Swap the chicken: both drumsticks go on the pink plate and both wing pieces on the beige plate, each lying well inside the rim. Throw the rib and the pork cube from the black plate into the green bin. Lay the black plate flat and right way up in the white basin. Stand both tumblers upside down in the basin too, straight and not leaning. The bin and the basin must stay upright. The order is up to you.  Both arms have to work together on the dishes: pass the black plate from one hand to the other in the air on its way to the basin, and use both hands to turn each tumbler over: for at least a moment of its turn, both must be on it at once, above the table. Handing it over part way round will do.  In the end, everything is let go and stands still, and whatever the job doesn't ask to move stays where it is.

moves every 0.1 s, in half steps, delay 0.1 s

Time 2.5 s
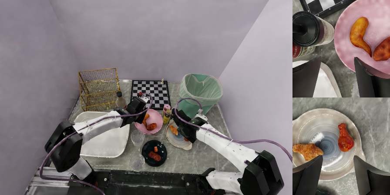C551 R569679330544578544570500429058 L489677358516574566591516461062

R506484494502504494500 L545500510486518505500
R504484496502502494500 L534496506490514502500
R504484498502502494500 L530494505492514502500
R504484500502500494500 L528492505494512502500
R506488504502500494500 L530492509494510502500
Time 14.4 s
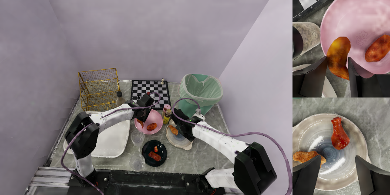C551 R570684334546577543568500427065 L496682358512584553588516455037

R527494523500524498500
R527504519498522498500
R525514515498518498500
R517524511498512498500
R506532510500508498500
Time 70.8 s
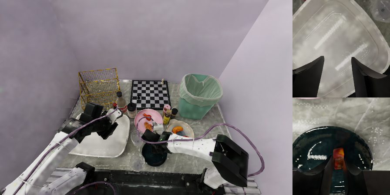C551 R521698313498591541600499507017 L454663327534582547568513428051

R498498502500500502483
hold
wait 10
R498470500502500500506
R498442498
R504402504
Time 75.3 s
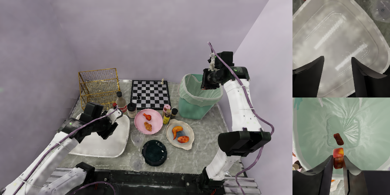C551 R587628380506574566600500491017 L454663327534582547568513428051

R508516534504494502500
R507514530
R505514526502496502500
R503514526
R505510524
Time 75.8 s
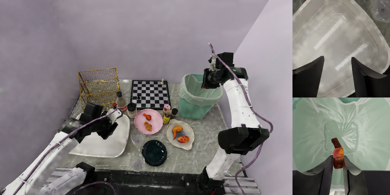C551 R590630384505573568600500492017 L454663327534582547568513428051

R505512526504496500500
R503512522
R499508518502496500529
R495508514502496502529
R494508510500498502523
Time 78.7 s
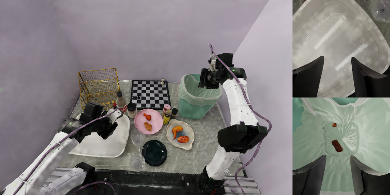C551 R590633386502574567600503493046 L454663327534582547568513428051

R422450416493492522500
R415456408491490524500
R417466404489492527500
R421480402487492527500
R425504397483492527480
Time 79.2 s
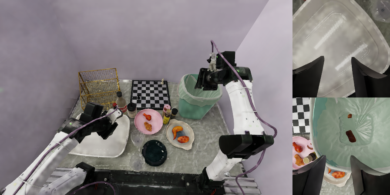C551 R579624375491574567599514498046 L454663327534582547568513428051

R429526395479490527480
R433536399479490527485
R437544405481490527500
R442548411483492527500
R444550417487492527500
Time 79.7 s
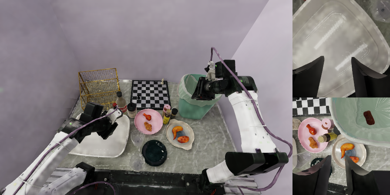C551 R569628358478578559596527500026 L454663327534582547568513428051

R446552423489492527500
R448556428491490528500
R449556432491490526500
R451560434491490526500
R451562436491490526500
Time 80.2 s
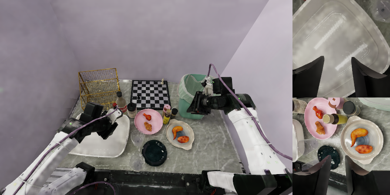C551 R562639343465578553592540501026 L454663327534582547568513428051

R453566436491490526500
R453568436491490526500
R455570438491488528500
R455572440491488528500
R457574442491488528500
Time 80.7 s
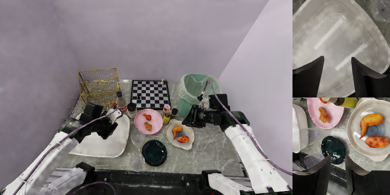C551 R556652332453575548586552502026 L454663327534582547568513428051

R457574444491488526500
R459572444491490526500
R459572444489488527500
R459574442489488529500
R459572444489488527500
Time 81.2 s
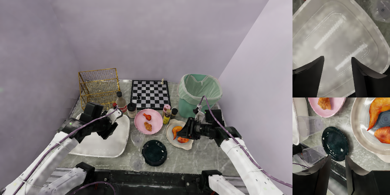C551 R552666322442570542578563503026 L454663327534582547568513428051

R468550457493490520500
R470538463495490518500
R472532467495492518500
R474540461493492518500
R476542457489492517500
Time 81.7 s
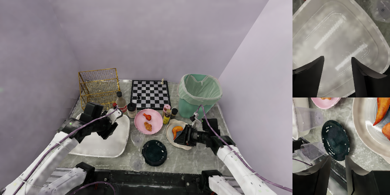C551 R548675317435565539572570504026 L454663327534582547568513428051

R478532465491492512500
R480526469493492512500
R480524469492492510500
R482526467490492510500
R482526465490492510500
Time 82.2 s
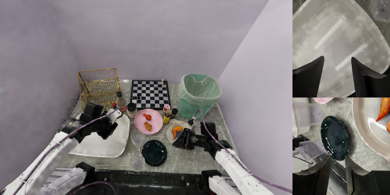C551 R546679314431562537568573504026 L454663327534582547568513428051

R484526465490492510500
R484526467490494508500
R486520469490494508500
R489516473492494506500
R491514474492494506500
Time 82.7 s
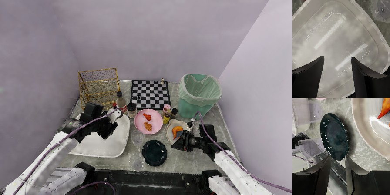C551 R545682312429561536566575504026 L454663327534582547568513428051

R491514474490494504500
R491516472490494504500
R491516472490496504500
R493514476490496504500
R495508484494498502500
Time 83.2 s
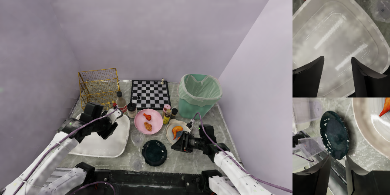C551 R544683311428560534565576504026 L454663327534582547568513428051

R498500494
R498500496
R500502496
hold
hold
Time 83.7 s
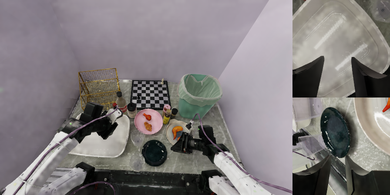C551 R544683309427560533564576503026 L454663327534582547568513428051

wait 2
R492520498
R482538497
R474552499
R475550511
R483532525508506500500
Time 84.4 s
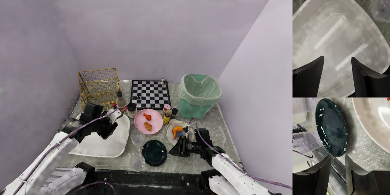C551 R541689305426561528564577502026 L454663327534582547568513428051

R484522533512508499500
R484514533514508499500
R485512529512506499500
R487510525510506498500
R487506527510506498500
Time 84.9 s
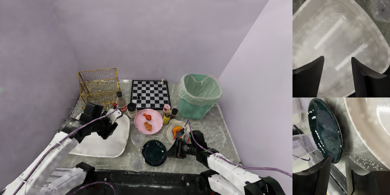C551 R537695305426561528564577501026 L454663327534582547568513428051

R487504523510506498500
R487506521508506498500
R487506519506506498500
R487506519506506498500
R491502518506506498500
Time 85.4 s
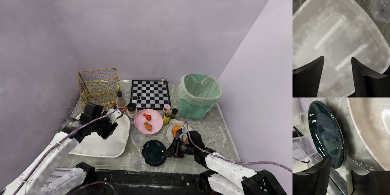C551 R535696306426561528564577502026 L454663327534582547568513428051

R497500520508506500500
R499500520508506500500
R501500518506506498500
R501502516506506498500
R503502516506506498500
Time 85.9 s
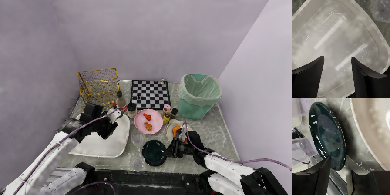C551 R534696306426560529564577502026 L454663327534582547568513428051

R501500514506504498474
R500500510504502498474
R500500506502502500485
hold
R496496502
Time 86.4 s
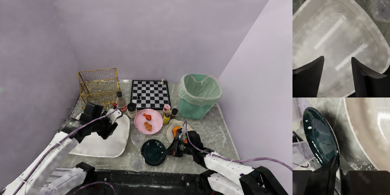C551 R534697308428561532565576502004 L454663327534582547568513428051

R498496500
R498496500
hold
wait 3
R506474498 L514494491492492490494
R514452499 L527488485485484479494
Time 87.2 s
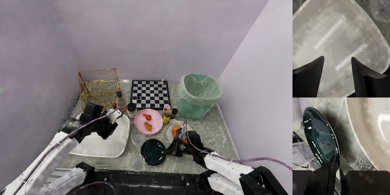C551 R534697308428561533565576502004 L454663327534582547568513428050

R520424499 L537484478479478471500
R522404505 L545476474476476465500
R518418499 L543472476478482467500
R519426489492494494496 L545472474478484467500
R521432481488494495496 L547474474478484467500
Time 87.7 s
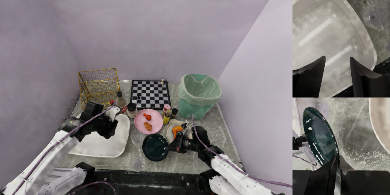C551 R536682311427557536563578505004 L457662325538582544578497438045

R523422483490494494496 L547474472478484467500
R513408485496496496496 L549474472478484467500
R503404478496494498496 L549472472478484465500
R499410474496494498496 L547470474480484467500
R477420473494494498496 L549470472480484465500
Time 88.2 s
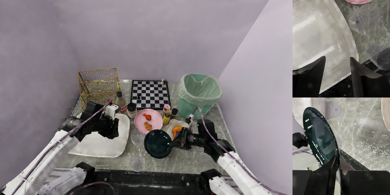C551 R538667311427559535564577503004 L463661322545580539583478449045

R455430470494496498496 L551468472480484465500
R447440475494498496496 L549468474482486465500
R452474510494506496496 L553468471480482461500
R462504544496512496496 L555470471480480459500
R475516553498514496496 L547476474482486465500
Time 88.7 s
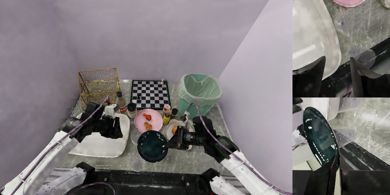C551 R529656306425559529563577507004 L469659318553577536584459464045

R477518553502510498496 L549482470480484465500
R480514547506508500496 L551482470478482463500
R486504537510504502496 L545486472482486469500
R491504526508504502496 L543482474482486467500
R497502516 L539482480484486469500
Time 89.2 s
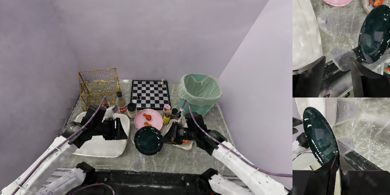C551 R525661313427561530565576502004 L475657314560571536580443480045

R500500510 L539484478485488471500
R500500508 L535484478487492475500
R502502506 L533482480489494477500
R502502506 L531484482489494477500
R502500504 L529488481489494477500
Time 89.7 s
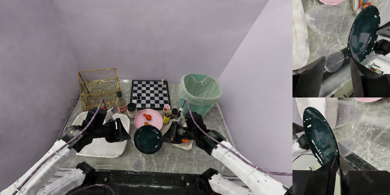C551 R525661314427560532564577503004 L480656312565567536573432493045

L529486481491494476500
L525486483493496480500
L521484487497498484500
L515486489499502488500
L512490491500502492500
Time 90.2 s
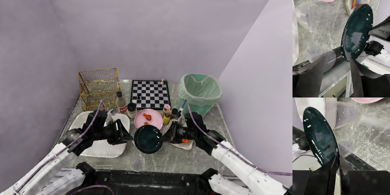C551 R525661315427560532565576503004 L483656311569563536568426501045

L510492490500504494500
L510494490502504494500
L508494492502504496500
L506496494
L504496498
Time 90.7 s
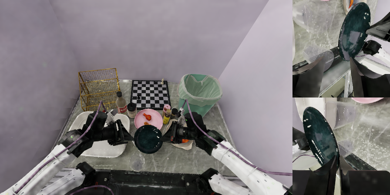C551 R525661315427560532565576503004 L484655310570561536566425500045

hold
hold
hold
hold
L512512503502502502500
L522522507504502502500
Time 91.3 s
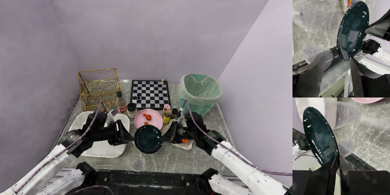C551 R525661315427560533565576503004 L484655310571561536565424499045

L522524509
L519528519502496504500
L515520525504492504500
L515520525504492504500
L511520521504492504500
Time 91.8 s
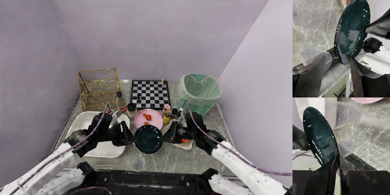C551 R525661315427560533565576503004 L489658309573560533565424496045

L509518522504492504500
L507518522504492504500
L509518522502492504500
L509520522502492504500
L505516520502492504500
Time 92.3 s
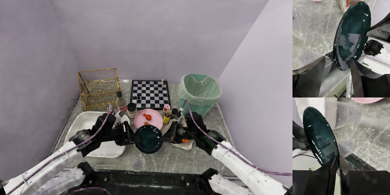C551 R525661315427560533565576503004 L492660311572560534565424496045

L501514516502492504500
L497510514502494504500
L495510512502494504500
L495510512500494506500
L494510510500494506500
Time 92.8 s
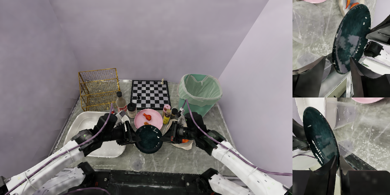C551 R525661315427560533565576503004 L493661312572560535565424496045

L494510510500494506460
L496506506500496504460
L496502504500498502468
L498502500500500502495
hold
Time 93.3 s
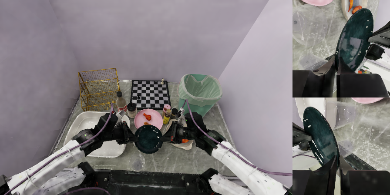C551 R525661315427560533565576503004 L492662313570561537566425498005

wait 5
R500500500498500500536
R498500500498500500536
R500500500500500498530
L504494502
L504492502
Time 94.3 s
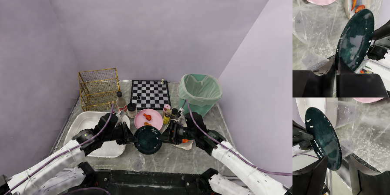C551 R525661314427560532564577503039 L491663313569563536568427497004

L504492502
L504492502
R520490493 L504492502
R539476484 L504492504
R549466480 L504492504
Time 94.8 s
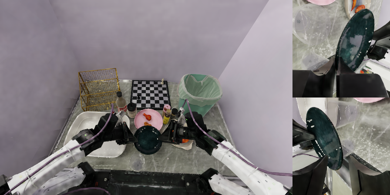C551 R525660314427560532564577503039 L491663313569563536568427497004

R551464476 L504492502
R521484471502480490500 L478494509
R494508468503464482500 L451496516
R477520471505458476500 L425498522
R471524471509454476500 L409502516500504498496
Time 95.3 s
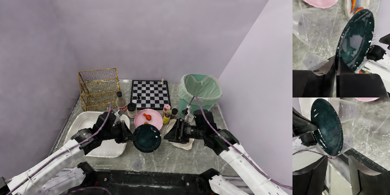C551 R530652312427561532566574508039 L488662316569561539567426499004

R479524475509462476500 L418506500496512500496
R483520483511464477500 L421510490494516500496
R483518487513464477500 L425510488494520498496
R483522489511466477500 L429504489496520496496
R485524485511466475500 L430500493498520496496
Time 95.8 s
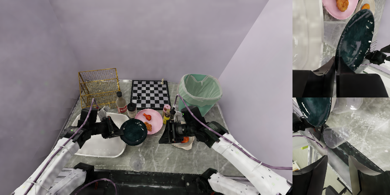C551 R524654309429569517570566527039 L470664322566562542567426503004

R485524485513466475500 L432498491500520494496
R485522487511466475500 L437498489500520494496
R485524487511466475500 L435500491498520492496
R487524489511466473500 L437502491498520490496
R489524486511466475500 L441500491498518490496
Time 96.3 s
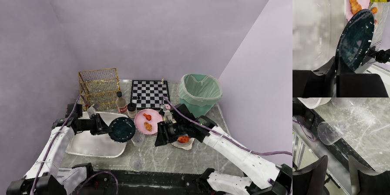C551 R519656307435576508570555545039 L453666327566564540568427503004

R489524486511464475500 L441502491499516488496
R489526486511464475500 L441500491499514488496
R491526486511466475500 L446498493499512486496
R489526486511464475500 L458518492499512486496
R489526486513464473500 L471536489499512484496
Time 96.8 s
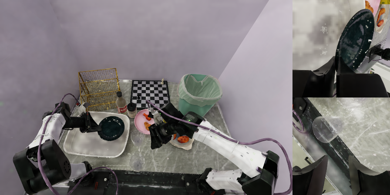C551 R514658305443582501565544562039 L437671331566565537570428502004

R491524488511466475500 L483540487499510484496
R491526486511464473500 L495552486499506484496
R495526486511464471500 L509562484501504484496
R495526488509466474500 L517562481499502484496
R493528486511462471500 L519566483497502484496
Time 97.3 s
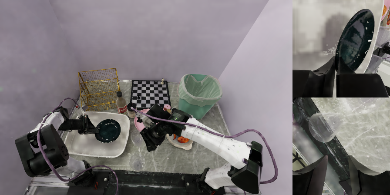C551 R508660303453588497555532577039 L431683331568565535569428498004

R495530486511462469500 L515560487499500484496
R499526488509466474500 L515544487499500486496
R497528486511462471500 L517538485499500484496
R499528488511462469500 L517528485499498484496
R500524490509466474500 L519522483497498484496
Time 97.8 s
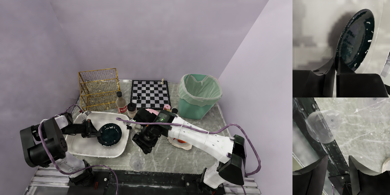C551 R503662301465593494541521589039 L431694331568565534570428497004

R501526488509466474500 L521508481495498482496
R510524490509470474500 L521496481495498482496
R506522492509470474500 L521494479493498484496
R506520492507474478500 L521494477493498484496
R510522494505476478500 L521494475491498482496
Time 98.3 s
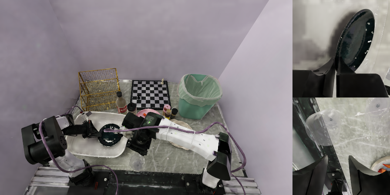C551 R499665299475597495526512596039 L431697332568564536569428496004

R512520493505476476500 L521494475491498484496
R508520492507474476500 L519494477491500484496
R506520492505476478500 L517492481493500486496
R514518491503482480500 L513492487496500490496
R520514495501488484500 L510492492498500494496
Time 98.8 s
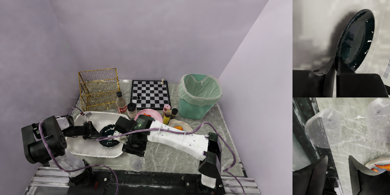C551 R496666298482598496515507599039 L433697330571561535566425498004

R522510499501492486500 L506494496
R520510497499494488500 L502496500
R518510497500494490500
R518510497500494490500
R516510497500496490500
